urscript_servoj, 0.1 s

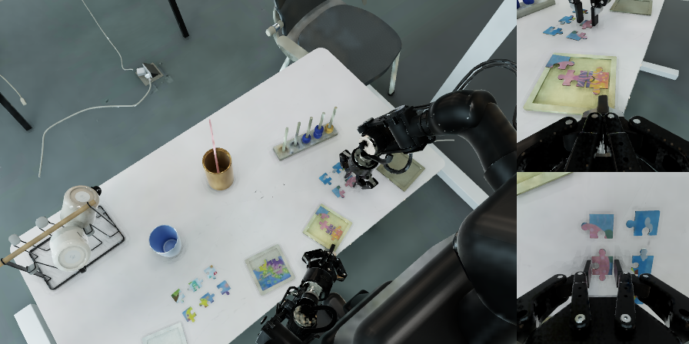R joints 75 -18 -45 60 57 -14 -28, 341 -264 15, 1 0 -100, 100 0 1, 34. L joints -29 4 13 -68 -46 -16 -16, 218 -71 19, 35 -80 -49, -91 -40 0, 0. Camera 157 236 1108, 32 -24 -92, -60 -80 0
servoj([1.3155, -0.3139, -0.7923, 1.0476, 0.9908, -0.2382, -0.4917]) # right
rq_move(155) # right
servoj([-0.5013, 0.0638, 0.2252, -1.1807, -0.8037, -0.2716, -0.2799]) # left
rq_move(255) # left

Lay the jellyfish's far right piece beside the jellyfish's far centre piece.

servoj([1.3154, -0.3136, -0.7935, 1.0469, 0.9908, -0.2372, -0.4918]) # right
rq_move(131) # right
